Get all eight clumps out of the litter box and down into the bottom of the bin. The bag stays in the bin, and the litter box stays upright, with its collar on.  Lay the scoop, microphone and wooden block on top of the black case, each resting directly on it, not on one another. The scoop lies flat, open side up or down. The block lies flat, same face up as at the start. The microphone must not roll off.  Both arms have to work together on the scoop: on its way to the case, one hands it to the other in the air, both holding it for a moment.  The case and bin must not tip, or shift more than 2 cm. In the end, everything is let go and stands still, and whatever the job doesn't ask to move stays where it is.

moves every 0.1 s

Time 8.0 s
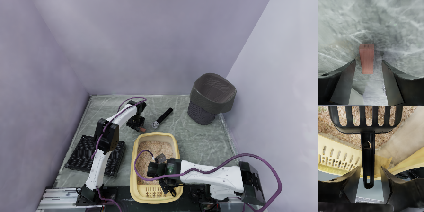C551 R520693275498600506587498549044 L471713370487599504535501594054

R497500500 L501509495
R497500500 L501509494
R497500500 L501509494
R498500500 L501509494
R498500500 L501508494
R498500501 L501508494
R498500500 L501508494
R498500500 L501508494
R498500500 L501508494
R498500500 L501507495
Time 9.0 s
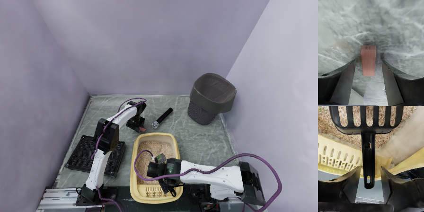C551 R520693275498600506587499550044 L471715369487599503535502594054

R498500500 L501504498
R498500501
L501501499
L501501499
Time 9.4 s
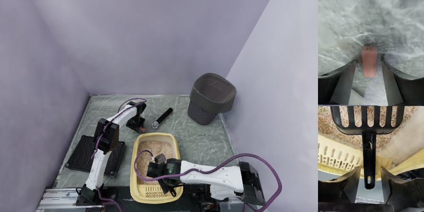C551 R519693275498600506587499550044 L471715369487599503535502594054

R499499501500501500460 L501502499500500500460
R499499501500501500460 L501501499500500500460
R499499500500501500471 L500501497500500500460
R499499501500501500479 L499501496499500500477
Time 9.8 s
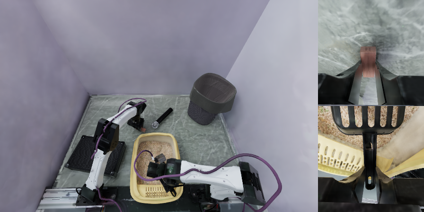C551 R519693275498600506587499549022 L471715370488599504535501594025

R499499501500501500479 L499501496499500500477
R499499501500501500479 L500501496499500500477
R500499501 L499501496
R500499501 L499501496
R499499501 L500501496
R499499500 L500501496
R499499501 L499501496
L499501496
L499501496
L500501496
R499494501 L499496496
R498488501 L499490496
R497472503500502501490 L499475495499501500490
R496457504500502502490 L498460494500502500490
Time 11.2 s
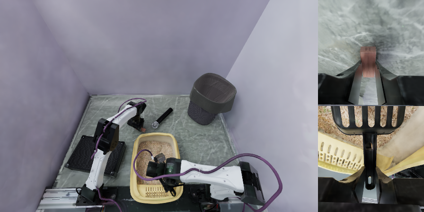C551 R518689276496600506587500549022 L471715369487599503535502594025

R496441506500503506490 L496442489501507500490
R499434507500504509490 L495426489505512499490
R501431510499506513490 L492415483508518498490
R506449506499504511490 L493426487508516498490
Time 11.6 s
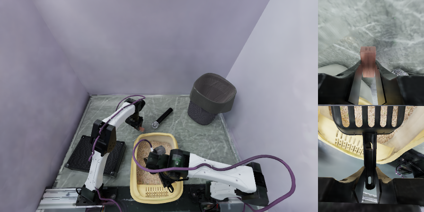C551 R514671279486599507589510545022 L470702366488599504542502591025

R505448507499505514490 L491428484509520498490
R502451508497507515490 L488435478508523499490
R495444513496510519490 L484436473508527500490
R491444516496513522490 L482432468509529500490
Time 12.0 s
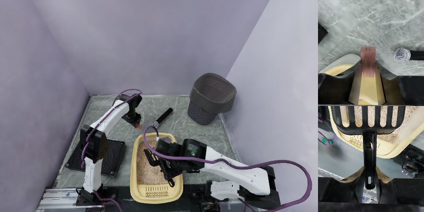C551 R513658283472596508590523536022 L467685361491599513559494581025

R491449514494514522490 L481428467510531500490
R490456513493515522490 L480439463508532500490
R488460514492516523490 L478452460506532501490
R486467514493515524490 L476475456502531503490
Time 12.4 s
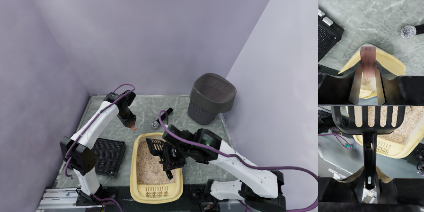C551 R512648289458591507590540518022 L463669350497598522578489561025

R483469515495514526490 L474490456500529503490
R483474512498510523490 L479496466501524502490
R483480511499509522490 L481501470502522501490
R482482513499509522490 L483504474503522501490
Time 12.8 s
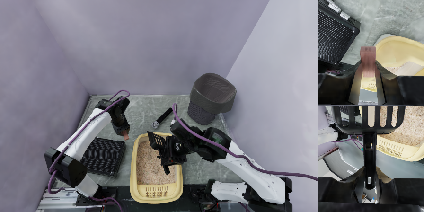C551 R509644292445583510583555504022 L456671337498599517590495543025

R483484514499509521490 L484507474503521501490
R482481517500510523490 L483507473503522500490
R481479517501510524490 L482508474504523500490
R482479516502509523490 L483508475504522499490
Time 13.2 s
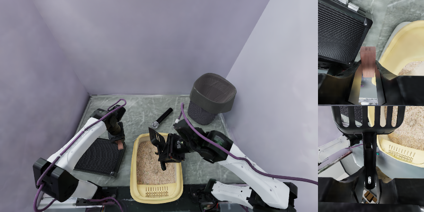C551 R506644296435575514575566492022 L450677326498599513597498526025

R482477517502509524490 L483509474503523500490
R481475518503510525490 L484510474503523500490
R482476518502510524490 L485511476503522500490
R482474519503511525490 L484513475502522500490
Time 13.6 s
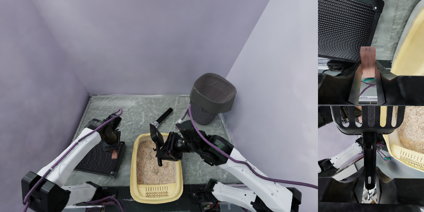C551 R503644300427565520563576482022 L444682315499599511600500507025

R482471521503511527490 L484515476503522499490
R484472519504509524490 L487512482503519499490
R484470520503511526490 L490516486503516499490
R483468521504512528490 L494518492504514499490
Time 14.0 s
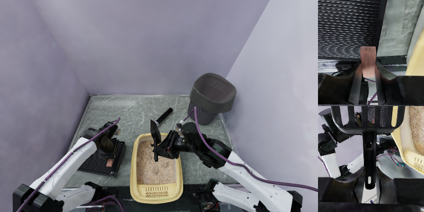C551 R500643304420554527547584474022 L440688307500600509600501491025

R486471518504510524490 L496515497503510499490
R487468519505511524490 L499515502504507498490
R487465520506511523490 L502513508505504497490
R489468520506511523490 L502516508505503497490
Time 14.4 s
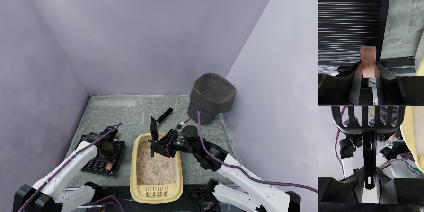C551 R497642309416542535531589467022 L438694305500600508599501486025

R492470515506508519490 L502510507505502497490
R493469512506507518490 L502507508505502498490
R494468510507506517490 L503506509505502498490
R495471509507506516490 L502507507504502498490
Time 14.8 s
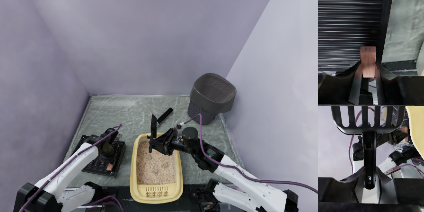C551 R495641312415534540519591464022 L438698305501600509599501486025

R495473508506506515490 L502508506504502498490
R496473506506505514490 L502506506503502498490
R496472506507505513490 L501506505503502499490
R497474506507505513490 L500505504502501500490
